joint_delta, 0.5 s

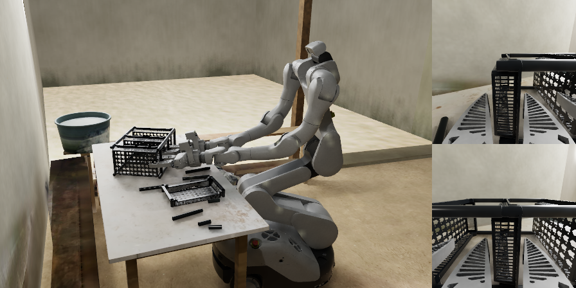R joints -55 4 -28 -66 9 1 -40, 605 -103 87, 97 -21 -16, -21 -98 0, 71. L joints 54 -3 15 -66 -2 1 2, 637 44 86, 96 -21 -16, -22 -98 0, 72. Base. Camera 469 1827 828, -7 -94 -34, -100 8 0

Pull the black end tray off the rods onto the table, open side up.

R506501501510500504501471 L495499500507500497501476 B500500500
